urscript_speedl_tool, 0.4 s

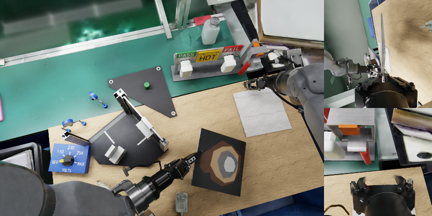R 351 736 325, -8 91 40, 98 0 19, 79. L 112 654 54, 80 25 54, -34 94 7, 5. Camera 768, 0 96 29, 100 0 0

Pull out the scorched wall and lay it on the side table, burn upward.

speedl(in_tool([0.000, 0.000, 0.000, 0.00, 0.00, 0.00]), a=5) # right
rq_move(22) # right
speedl(in_tool([0.016, 0.066, 0.019, 0.01, 0.00, 0.00]), a=5) # left
rq_move(255) # left
